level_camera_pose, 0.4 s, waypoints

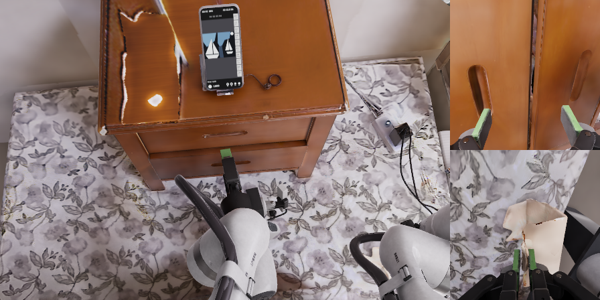R 401 1190 153, -6 100 -6, 34 -4 -94, 9. L -38 1048 349, -19 34 92, 7 94 -33, 85. Camera 1348, -4 94 34, 100 4 0
R600798288494600494534496406009 L491762337481534592507594467085

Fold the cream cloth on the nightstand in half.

R603796286494600495535497407000 L491762337481534592507594467086
